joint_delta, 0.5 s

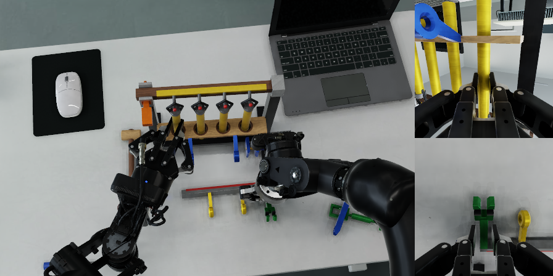R joints 82 3 -43 55 -4 24 -29, 365 -103 24, 4 0 -100, -1 100 0, 25. L joints -31 13 -19 -72 131 24 25, 486 80 193, 90 -42 -12, 43 90 1, 16. Camera 93 54 1212, 33 -3 -94, -9 -100 0

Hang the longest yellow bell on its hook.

R500500500500500500500499 L502491502521500511494484
